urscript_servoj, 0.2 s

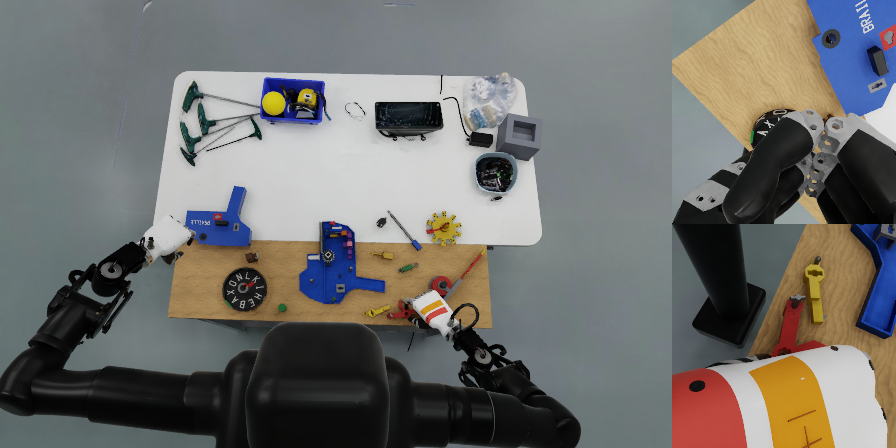R joints -10 -44 37 85 -121 -29 11, 214 -231 18, -12 63 -77, 93 35 14, 20, tips -40 129 184, -44 173 202, -46 125 145, -65 132 133, -87 137 128. L joints -14 75 -47 -97 116 -6 -15, 339 372 187, -10 -18 -98, 87 -50 0, 21, tips 36 109 196, 39 166 208, 41 119 149, 61 124 139, 84 127 136. Camera 79 -25 1306, 29 1 -96, 4 -100 0
servoj([-0.1698, -0.7646, 0.6380, 1.4752, -2.1190, -0.5045, 0.1864]) # right
rq_move(201) # right
set_thumb([-0.040, 0.129, 0.184]) # right
set_index([-0.044, 0.173, 0.202]) # right
set_middle([-0.046, 0.125, 0.145]) # right
set_ring([-0.065, 0.132, 0.133]) # right
set_little([-0.087, 0.137, 0.128]) # right
servoj([-0.2455, 1.3086, -0.8189, -1.6891, 2.0262, -0.0974, -0.2532]) # left
rq_move(202) # left
set_thumb([0.036, 0.109, 0.196]) # left
set_index([0.039, 0.166, 0.208]) # left
set_middle([0.041, 0.119, 0.149]) # left
set_ring([0.061, 0.124, 0.139]) # left
set_little([0.084, 0.127, 0.136]) # left

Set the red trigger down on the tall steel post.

servoj([-0.1708, -0.7644, 0.6353, 1.4746, -2.1177, -0.4978, 0.1861]) # right
rq_move(255) # right
rq_move(187) # left
set_index([0.039, 0.165, 0.208]) # left
